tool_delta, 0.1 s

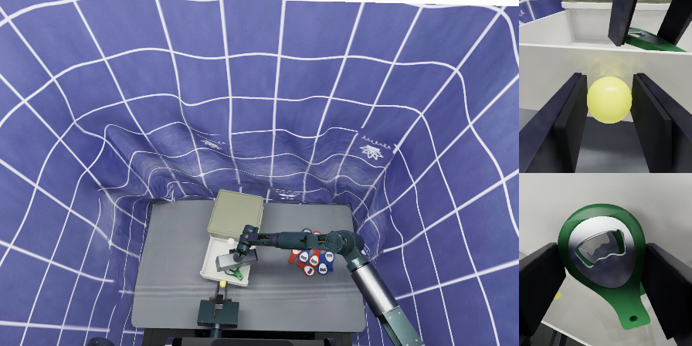R -95 1288 274, -19 98 1, 95 18 25, 49. L -134 1306 201, 5 24 97, 100 1 -5, 26. Camera 1414, 1 87 49, 100 -1 0

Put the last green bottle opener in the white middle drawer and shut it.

R498502518501500501457 L500500500500500500474
